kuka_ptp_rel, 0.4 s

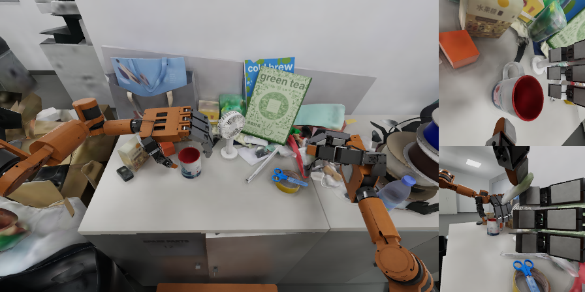R joints 80 -103 -74 -114 34 18 35, 491 -247 235, 4 100 -3, -59 5 80, 11, tips -134 -61 123, -116 -78 115, -87 -99 113, -67 -125 102. L joints -153 -80 -50 17 44 90 115, 580 129 96, 5 0 -100, 73 -68 3, 92, tips -133 47 138, -185 152 124, -160 181 123, -132 205 111. Torso joints 615. Base. Head 0 46. Camera 85 1 664, 69 0 -72, 1 -100 1

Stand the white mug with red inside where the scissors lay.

R: PTP_REL {A1 0.27, A2 -0.93, A3 0.72, A4 -1.39, A5 -0.89, A6 1.73, A7 0.32}
R: GRIP(10.0)
L: PTP_REL {A1 0.81, A2 -1.04, A3 -7.83, A4 -1.88, A5 7.93, A6 1.89, A7 0.79}
L: GRIP(91.2)
SET_torso({t1 -9.2})
